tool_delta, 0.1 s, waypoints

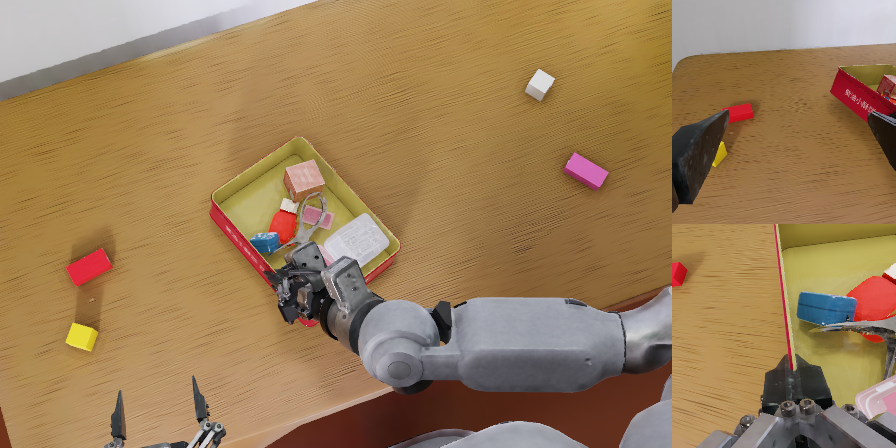R -97 1223 293, -58 68 44, 74 22 64, 3. L -218 1085 118, -20 29 94, 98 1 20, 88. Camera 1290, 0 96 29, 100 0 0

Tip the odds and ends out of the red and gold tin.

R549526464519503529497
